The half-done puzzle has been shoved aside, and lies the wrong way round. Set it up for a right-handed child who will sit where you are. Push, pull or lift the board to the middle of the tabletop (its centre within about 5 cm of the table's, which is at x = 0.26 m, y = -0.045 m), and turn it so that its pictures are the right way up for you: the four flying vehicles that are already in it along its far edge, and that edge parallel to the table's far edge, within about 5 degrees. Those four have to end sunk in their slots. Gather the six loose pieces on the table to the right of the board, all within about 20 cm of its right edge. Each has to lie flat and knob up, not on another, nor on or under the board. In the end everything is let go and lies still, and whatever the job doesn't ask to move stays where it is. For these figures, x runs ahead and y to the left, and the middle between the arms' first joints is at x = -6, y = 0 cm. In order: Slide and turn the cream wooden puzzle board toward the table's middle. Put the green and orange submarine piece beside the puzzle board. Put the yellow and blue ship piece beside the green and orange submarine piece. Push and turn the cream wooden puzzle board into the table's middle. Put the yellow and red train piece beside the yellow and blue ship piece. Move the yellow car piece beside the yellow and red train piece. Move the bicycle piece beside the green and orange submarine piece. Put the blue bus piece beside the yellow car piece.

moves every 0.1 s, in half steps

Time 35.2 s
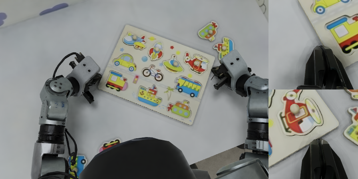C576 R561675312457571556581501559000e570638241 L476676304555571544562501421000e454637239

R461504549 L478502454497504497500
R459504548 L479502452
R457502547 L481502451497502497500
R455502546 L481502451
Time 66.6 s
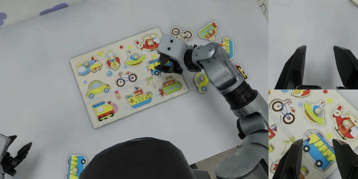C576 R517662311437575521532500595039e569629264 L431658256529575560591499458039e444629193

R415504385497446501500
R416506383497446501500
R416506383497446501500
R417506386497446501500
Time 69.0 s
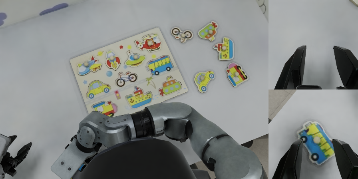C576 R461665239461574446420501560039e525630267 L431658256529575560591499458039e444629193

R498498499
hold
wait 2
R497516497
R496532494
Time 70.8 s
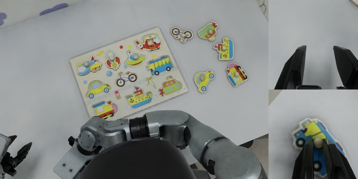C576 R460674237460574446421502561012e524633263 L431658256529575560591499458039e444629193

R500462500
R496450498
R498464499
R499478497
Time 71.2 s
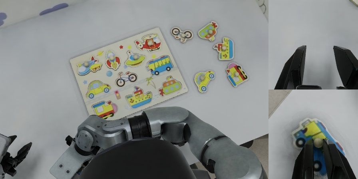C576 R460668237460575447421501561012e524631265 L431658256529575560591499458039e444629193

R499492497
R499492497
R498494499
R498494499
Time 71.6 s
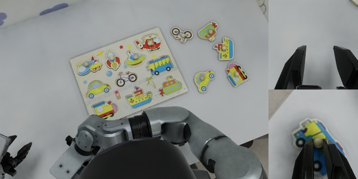C576 R460668237460575447421501561012e524631265 L431658256529575560591499458039e444629193

R498496499
hold
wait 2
R514490514500506500490
R529482529500512500490
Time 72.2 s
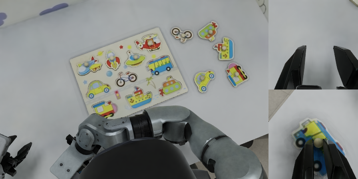C576 R461667239459574447422501563012e526632266 L431658256529575560591499458039e444629193

R559478557500526500490
R578476573499534502490
R592480587499542502490
R593480590500542504490
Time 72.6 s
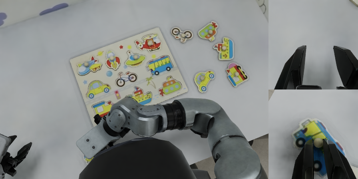C576 R476665253450575457437503578012e543633269 L431658256529575560591499458039e444629193

R593486594500544504490
R593488599502544505490
R593488601502544505490
R594488603502544505490
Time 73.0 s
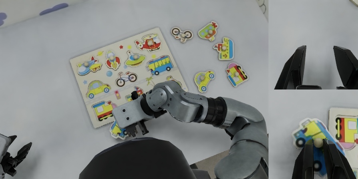C576 R495665270440575472461503592012e563631265 L431658256529575560591499458039e444629193

R596488604503544503490
R597490607503546503490
R600492610503548503490
R603492612503548503490
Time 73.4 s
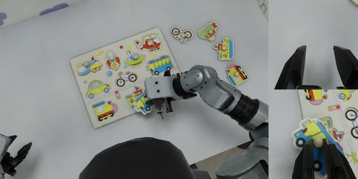C576 R512664287434574490487502599012e574627260 L431658256529575560591499458039e444629193

R606494615504548502490
R609494614502548501490
R611498613500548500490
R615500610501550498490
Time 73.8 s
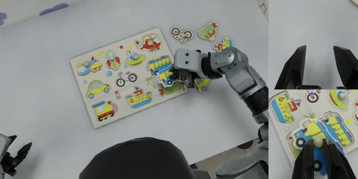C576 R529663306433574509515502599012e577624259 L431658256529575560591499458039e444629193

R614510607501548498490
R615518604501548498490
R589540573499536497490
R565560542498524495490
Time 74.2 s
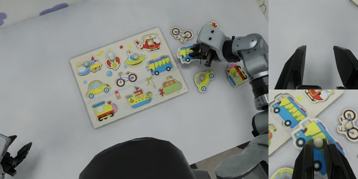C576 R544667321436572525538502592012e574624263 L431658256529575560591499458039e444629193

R538558513498510495490
R525548502499504493490
R519528497499500493490
R513514499500500494490
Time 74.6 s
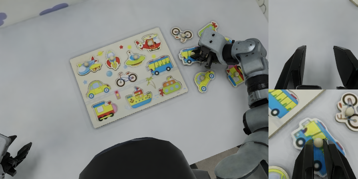C576 R546673322437573526540502591012e571625265 L431658256529575560591499458039e444629193

R513506501
R510506497
R510506497
R510504497
